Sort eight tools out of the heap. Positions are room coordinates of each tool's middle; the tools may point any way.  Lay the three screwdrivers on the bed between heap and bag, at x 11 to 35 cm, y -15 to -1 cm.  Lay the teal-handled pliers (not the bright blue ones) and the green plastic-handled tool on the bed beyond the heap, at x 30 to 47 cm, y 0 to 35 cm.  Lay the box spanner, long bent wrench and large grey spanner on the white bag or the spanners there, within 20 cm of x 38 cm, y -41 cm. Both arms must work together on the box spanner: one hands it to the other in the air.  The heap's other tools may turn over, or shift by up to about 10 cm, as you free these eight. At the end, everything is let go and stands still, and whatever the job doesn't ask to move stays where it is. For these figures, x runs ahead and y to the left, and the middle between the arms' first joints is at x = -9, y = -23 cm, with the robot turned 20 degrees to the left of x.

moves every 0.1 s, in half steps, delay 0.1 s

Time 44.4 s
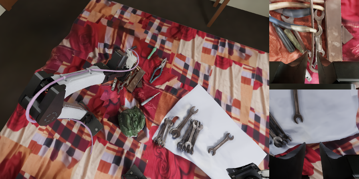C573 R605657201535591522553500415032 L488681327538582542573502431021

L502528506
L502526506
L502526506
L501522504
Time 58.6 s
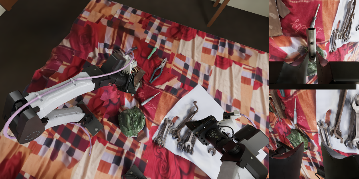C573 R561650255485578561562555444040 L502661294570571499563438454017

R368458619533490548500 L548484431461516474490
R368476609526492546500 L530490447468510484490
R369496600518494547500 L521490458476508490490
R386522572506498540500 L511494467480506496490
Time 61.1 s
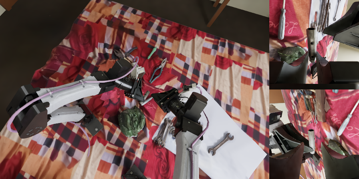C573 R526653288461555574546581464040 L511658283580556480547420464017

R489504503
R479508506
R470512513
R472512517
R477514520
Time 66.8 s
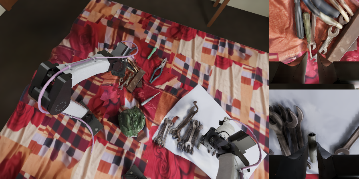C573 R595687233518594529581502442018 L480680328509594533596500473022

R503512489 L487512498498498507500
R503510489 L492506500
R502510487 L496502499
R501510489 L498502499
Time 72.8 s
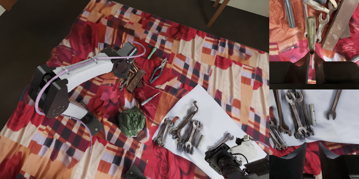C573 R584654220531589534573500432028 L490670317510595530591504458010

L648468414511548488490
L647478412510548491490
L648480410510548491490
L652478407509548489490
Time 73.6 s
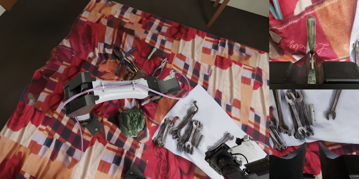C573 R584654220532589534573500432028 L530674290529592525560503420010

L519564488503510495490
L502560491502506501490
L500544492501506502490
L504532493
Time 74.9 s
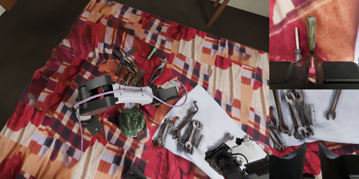C573 R584654220532589534573500432028 L534689288532591525556503417010

L503502495
L503502495
L503502495
L501502496
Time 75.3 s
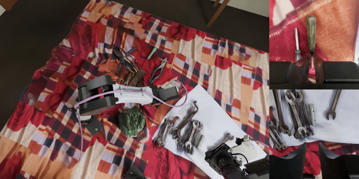C573 R584654220532589534573500432028 L534689288532591525556503417010

L501498496
L501494496
L501494496500500500514
L501494496500500500512
L501496496500500500509
L500494500
L501494502
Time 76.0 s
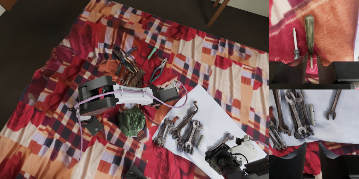C573 R584654220532589534573500432028 L534689287532591525555504416021

L501494502
L505476503
L509458503
L510420505
L516384510503496489500
L477380542505484482508
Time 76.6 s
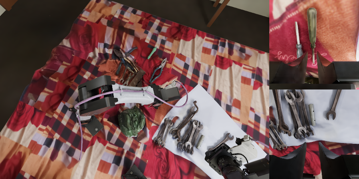C573 R584654220532589534573500432028 L531686287525594524554507416021

L445384575507472475508
L405416601508460479505
L376454616509452487500
L369478614508452491500
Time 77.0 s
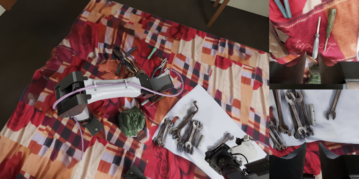C573 R584654220532589534573500432028 L518672299528591531567504426028

L371480612510452491500
L371476612511452488500
L371474612512454490500
L375478604512458492500
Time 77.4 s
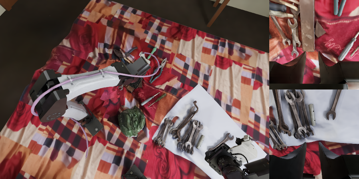C573 R584654220532589534573500432028 L495671317521589540586503448028

L381482598513464494500
L403496581511472495500
L423508569509478495500
L456528547505488496500
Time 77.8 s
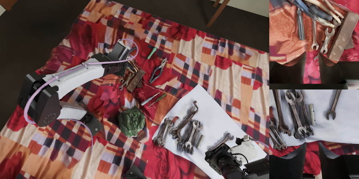C573 R584654220532589534573500432028 L478671332513586549595504468028

L476542532
L492550515
L494546508
L496532507
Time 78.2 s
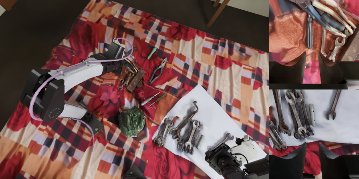C573 R584654220532589534573500432028 L476678337512585551595504470028

L496522507
L495516506
L493514504
L493510504
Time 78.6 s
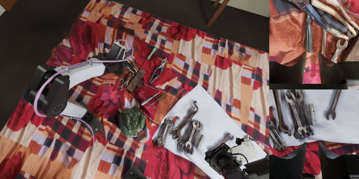C573 R584654220532589534573500432028 L477680337512585550595504469028

L492506502
L494502502
L494502502
L494502502
L494502502
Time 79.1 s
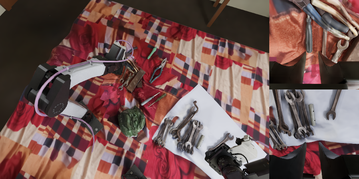C573 R584654220532589534573500432028 L476681337512586550595504469028

L496500501
hold
hold
hold
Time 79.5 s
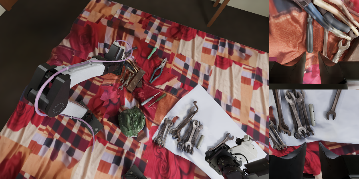C573 R584654220532589534573500432028 L476682337513586550595504470028

L497506505
L493512506500502500500
L493522506
L495530504
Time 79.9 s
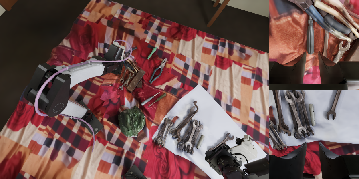C573 R584654220532589534573500432028 L475682339514585551595503470028

L499534502
L499534504
L502534506
L502534506
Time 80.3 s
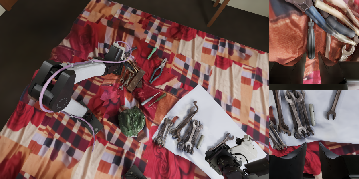C573 R584654220532589534573500432028 L475687340514585551595503469028

L501530504
L499526504
L498520501498502501471
L497520497496502501471
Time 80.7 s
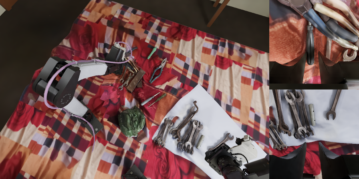C573 R584654220532589534573500432028 L476689342515584552595503469023

L497520490494502502483
L495520491495502504483
L495520491495502504483
L495518491495502504490
L497520490495502504490
L497518490495502504490
L495520491495502504490
L495520491495502504490
L495518491495502504490
L495520491495502504490
L495520491495502504490
L497504490487502504490
L497488490477500507490
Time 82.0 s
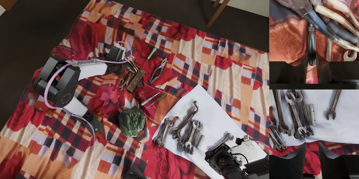C573 R584654220532589534573500432028 L476689342515584552595503469017

L501466496469500509490
L510448505469500507490
L515438508470500505490
L515432508470500505490
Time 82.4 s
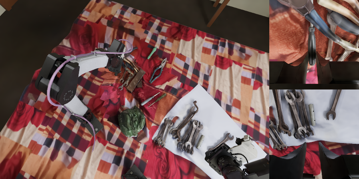C573 R584654220532589534573500432028 L474685338507594532595504468017

L513432500468500503490
L513436496468500503490
L511438495468500503490
L510440493470500505490
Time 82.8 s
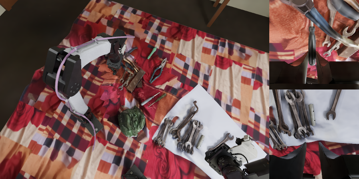C573 R584654220532589534573500432028 L472676334499600508595504468017

L506452484478500502490
L503464474484500501490
L499472463487500500490
L498472459489500499490
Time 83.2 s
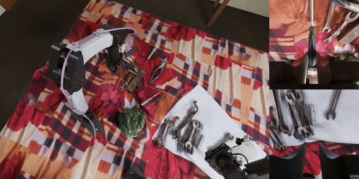C573 R584654220532589534573500432028 L471670328494599491595503468017

L498460457491500498490
L495446456494500500490
L524432455507506496490
L553424455518514490490
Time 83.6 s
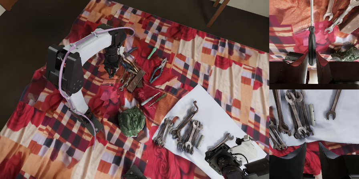C573 R584654220532589534573500432028 L469666323493599484594502467017

L599444433533526484490
L625468415540532482490
L634492397544534479490
L627504393540532482490
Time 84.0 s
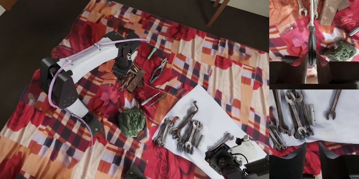C573 R584654220532589534573500432028 L489660309504600504584499446017

L620508399540528480490
L619506404541528475490
L618504406539528471490
L618502406539528470490
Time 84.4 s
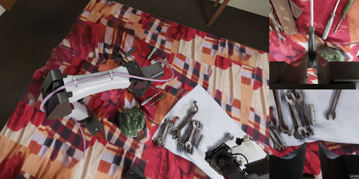C573 R584654220532589534573500432028 L513664291523595521568499427017

L609524417537524470490
L599556425534522473490
L550598458522510491490
L512618484516502504490
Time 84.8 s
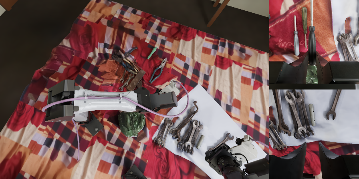C573 R584654220532589534573500432028 L531669277546584528555498417017

L492600500510496505490
L491574505507496504490
L495548506505496503490
L499536504505496503490
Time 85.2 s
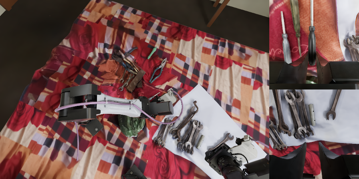C573 R584654220532589534573500432028 L531686276545584530554501416017

L499526502505498503490
L498520501505498503490
L498512501504498501490
L500508500
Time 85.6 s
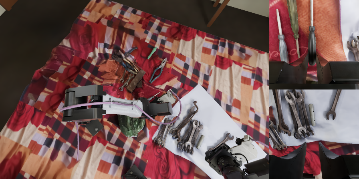C573 R584654220532589534573500432028 L531689276545584530554501416017

L498506501505498503490
L498506501505498503490
L498506501505498503490
L498506501505498503490
L497506503505496503490
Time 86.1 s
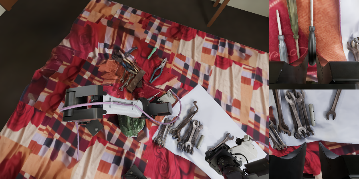C573 R584654220532589534573500432028 L531689276545584531554502416017

L499506502
L499506502
L499506502
L499504502
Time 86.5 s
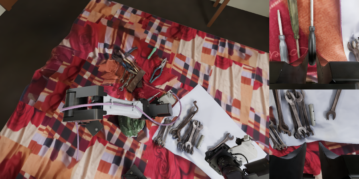C573 R584654220532589534573500432028 L531689276545583533555504416017

L500504500
L499504498
L499504498
L499498498
L499492498
L499492498498500501514
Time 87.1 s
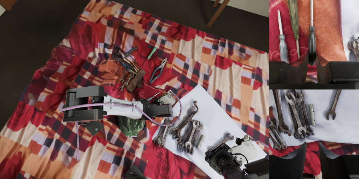C573 R584654220532589534573500432028 L531689276544583533555504417017

L501492498498500499510
L503492497498500499508
L507490496
L507488496
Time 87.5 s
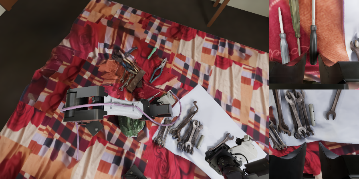C573 R584654220532589534573500432028 L530689276543584534555505417027

L508488498
L511472497
L516454497
L518414499498502492500
L518380499498502488500
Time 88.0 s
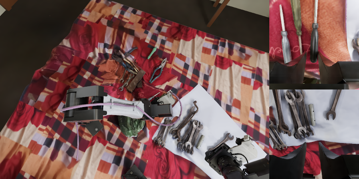C573 R584654220532589534573500432028 L529688276538586534555508417027

L509346524500502479500
L503324551502502472500
L484332586506502471500
L473346604510504472500
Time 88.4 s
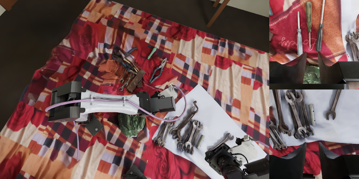C573 R584654220532589534573500432028 L527669282541584535557506418027

L465366606512508478500
L463376601511512480500
L472392581511514482500
L477404563509516483500
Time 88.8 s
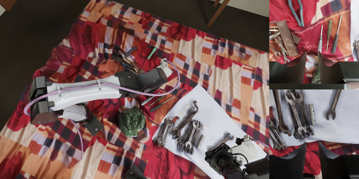C573 R584654220532589534573500432028 L519649303547578541561505421027

L486424538508516485500
L491436526507514488500
L498448513505512488500
L499452511505510488500
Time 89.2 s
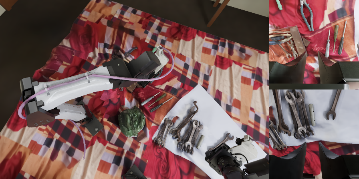C573 R584654220532589534573500432028 L517644308550576541559505419027

L502456506505510488500
L502458501505508488500
L504460499505508488500
L504460499505506488500
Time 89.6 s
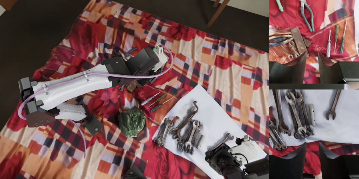C573 R584654220532589534573500432028 L516643309551576540557505418027

L502462499503506489500
L502462501503506489500
L502466501503504491500
L502480499503502495500
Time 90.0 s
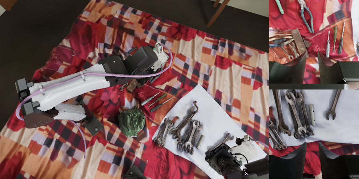C573 R584654220532589534573500432028 L516639309555573540556503417027

L502496499
hold
hold
hold
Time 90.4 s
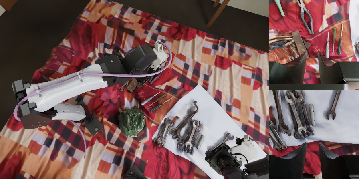C573 R584654220532589534573500432028 L517638309556573540556503417027

hold
hold
hold
hold
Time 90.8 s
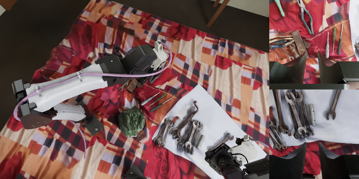C573 R584654220532589534573500432028 L517638309556573540556503417027

hold
hold
hold
hold
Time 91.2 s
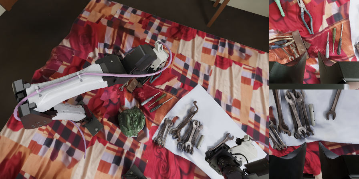C573 R584654220532589534573500432028 L517638309556573540556503417027

hold
hold
hold
hold
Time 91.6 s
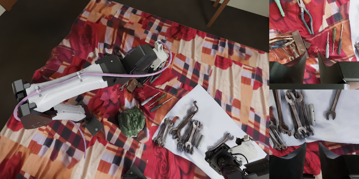C573 R584654220532589534573500432028 L517638309556573540556503417027

done
